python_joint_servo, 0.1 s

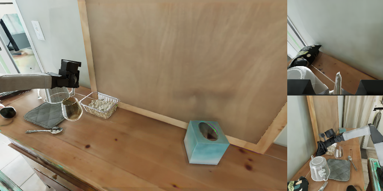R joints 1 116 94 -6 -44 -6, 537 123 94, 62 70 -34, 67 -71 -24, 25. Camera 71 -577 531, 75 35 -56, 45 -89 4
arm.servo_j([0.016, 2.016, 1.639, -0.112, -0.767, -0.096])
arm.gripper.move(0.025)

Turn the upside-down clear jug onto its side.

arm.servo_j([0.017, 2.063, 1.660, -0.107, -0.789, -0.107])
arm.gripper.move(0.024)
